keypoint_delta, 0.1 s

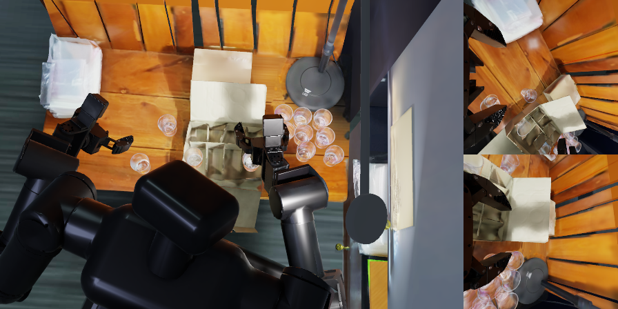R 69 1507 421, -15 67 72, 99 11 10, 65. L -299 1460 407, 36 82 44, 78 0 -63, 82. Camera 1620, 0 98 22, 100 0 0

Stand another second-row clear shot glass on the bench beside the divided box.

R572508463540511512532500487
